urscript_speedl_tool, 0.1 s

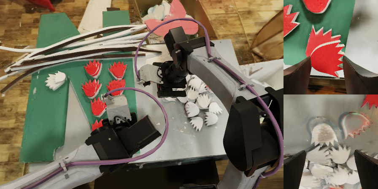R 109 651 285, -28 96 0, -12 -4 99, 75. L -52 627 103, -6 86 51, 98 -6 21, 46. Camera 700, 0 93 37, 100 0 0

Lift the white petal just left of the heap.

speedl(in_tool([-0.001, 0.006, -0.005, -0.03, -0.03, -0.01]), a=5) # right
rq_move(35) # right
speedl(in_tool([0.002, 0.004, -0.005, -0.05, 0.02, -0.03]), a=5) # left
rq_move(139) # left
